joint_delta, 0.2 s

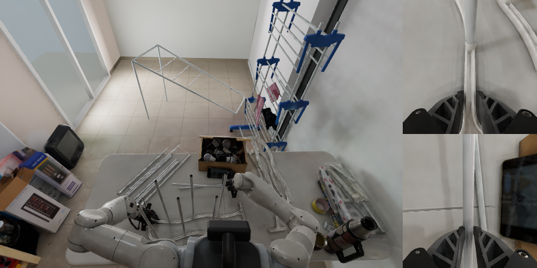R joints -45 -51 30 -96 -18 41 59, 467 -92 76, 31 24 -92, 95 1 32, 11. L joints 156 16 -102 -89 -33 -24 -38, 268 343 13, -1 -53 -85, -100 3 0, 14. Camera -107 80 1196, 68 1 -74, 3 -100 1

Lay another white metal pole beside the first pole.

R527470464534465506511489 L500500500500500500500486
